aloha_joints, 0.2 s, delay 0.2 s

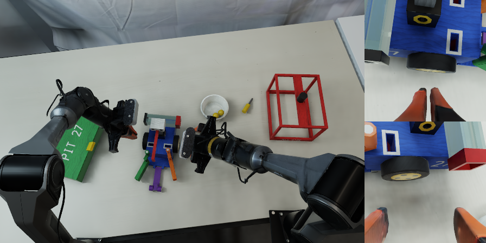R joints 42 97 -39 -22 1 -9, 274 -45 68, 45 39 -80, 88 -35 32, 55. L joints 0 115 -72 -34 63 109, 322 142 66, -16 -45 -88, -98 15 9, 0. Camera 9 -5 867, 39 -1 -92, -12 -99 -4
[-0.008, 2.009, -1.252, -0.591, 1.100, 1.902, 0.00, 0.740, 1.686, -0.685, -0.380, 0.016, -0.162, 0.56]

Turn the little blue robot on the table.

[-0.008, 2.009, -1.252, -0.591, 1.100, 1.902, 0.00, 0.547, 1.752, -0.997, 0.671, 0.479, -1.303, 0.57]
